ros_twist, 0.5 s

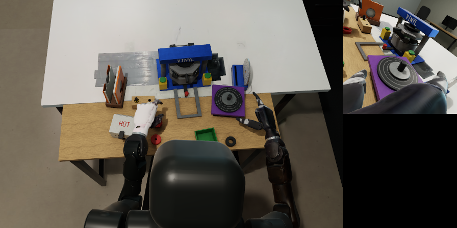R 487 -238 126, 57 77 -27, 80 -44 41, 102, tips -18 53 184, -15 164 183, -27 87 128, -44 92 126, -64 97 121. L 459 93 118, 46 -52 -72, 87 11 48, 37, tips -2 98 164, -4 158 169, 13 111 115, 30 104 112, 46 110 111. Camera -16 42 1180, 40 1 -92, 5 -100 1

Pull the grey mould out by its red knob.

right_twist: {linear: {x: 0.000, y: 0.000, z: 0.000}, angular: {x: 0.00, y: 0.00, z: 0.00}}
right_gripper: {position: 0.102}
right_thumb: {thumb_x: 0.000, thumb_y: 0.000, thumb_z: 0.000}
right_index: {index_x: 0.000, index_y: 0.000, index_z: 0.000}
right_middle: {middle_x: 0.000, middle_y: 0.000, middle_z: 0.000}
right_ring: {ring_x: 0.000, ring_y: 0.000, ring_z: 0.000}
right_little: {little_x: 0.000, little_y: 0.000, little_z: 0.000}
left_twist: {linear: {x: 0.158, y: -0.105, z: -0.110}, angular: {x: -0.36, y: 0.31, z: -0.11}}
left_gripper: {position: 0.034}
left_thumb: {thumb_x: 0.000, thumb_y: 0.000, thumb_z: 0.000}
left_index: {index_x: 0.000, index_y: 0.000, index_z: 0.000}
left_middle: {middle_x: 0.000, middle_y: 0.000, middle_z: 0.000}
left_ring: {ring_x: 0.000, ring_y: 0.000, ring_z: 0.000}
left_little: {little_x: 0.000, little_y: 0.000, little_z: 0.000}
